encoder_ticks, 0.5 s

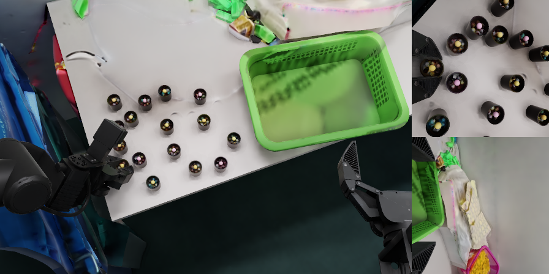R joints 4 -11 -14 -159 -29 76 -8, 473 -234 351, 95 11 -29, 12 -99 1, 108. L joints 98 118 60 -108 98 23 27, 419 247 25, 39 -16 -91, -41 -91 -1, 26. Camera 206 11 1015, 31 6 -95, 19 -98 0
2099,1927,1894,240,1716,2917,1957,108,3158,3395,2729,815,3165,2315,2360,26

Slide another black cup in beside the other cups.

2099,1927,1894,240,1716,2917,1957,108,3086,3359,2749,748,3188,2400,2366,38
